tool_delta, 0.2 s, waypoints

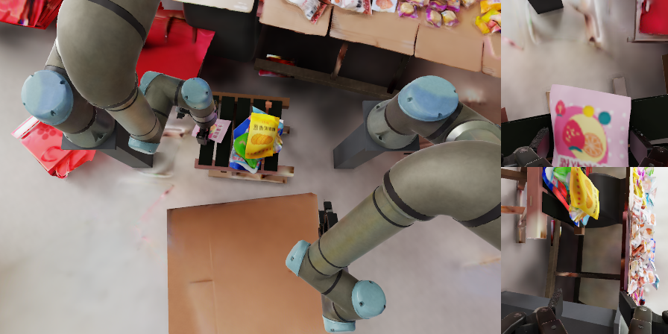R 228 940 50, 0 34 94, 0 -94 34, 64. L -136 1084 343, 0 100 0, 26 0 97, 87. Camera 1426, 1 98 18, 100 -1 0

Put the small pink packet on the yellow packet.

R500500500500500500499 L500500505500500500501
